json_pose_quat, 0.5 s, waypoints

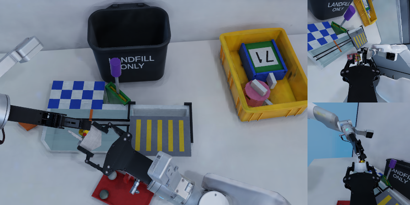R 473 86 157, 47 84 27, 84 -52 17, 46. L 495 110 184, 14 -75 -64, -44 -63 64, 31. Camera 203 -19 744, 51 -2 -86, -4 -100 0
{"right": {"position": [0.473, 0.086, 0.157], "rotation": [0.339, -0.493, -0.352, -0.720], "gripper": 0.046}, "left": {"position": [0.495, 0.110, 0.184], "rotation": [0.394, 0.888, -0.180, 0.156], "gripper": 0.031}}

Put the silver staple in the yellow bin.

{"right": {"gripper": 0.000}, "left": {"position": [0.522, 0.165, 0.197], "rotation": [0.342, 0.891, -0.139, 0.266]}}
